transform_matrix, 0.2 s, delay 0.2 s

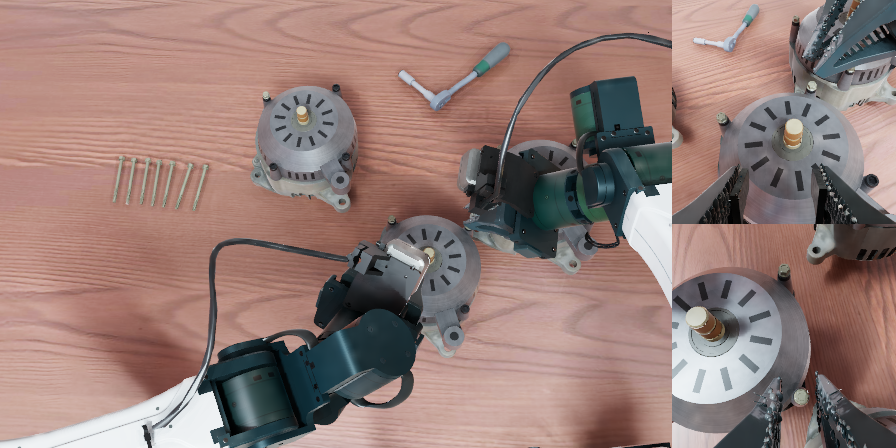R 291 -93 169, 10 70 -71, 99 -15 -1, 18. L 206 -8 197, 74 -41 -54, -48 -88 1, 29. Camera -3 1 921, 35 8 -93, 5 -100 -7
right matrix: 0.111 0.989 0.098 0.291 0.704 -0.148 0.695 -0.093 0.702 -0.008 -0.712 0.169; gripper: 0.018
left matrix: 0.476 -0.476 0.739 0.206 -0.248 -0.879 -0.406 -0.008 0.844 0.010 -0.537 0.197; gripper: 0.029

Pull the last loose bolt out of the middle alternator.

right matrix: 0.118 0.989 0.088 0.292 0.705 -0.146 0.694 -0.094 0.700 -0.019 -0.714 0.160
left matrix: 0.450 -0.475 0.756 0.214 -0.252 -0.880 -0.403 -0.018 0.857 -0.009 -0.516 0.188; gripper: 0.030
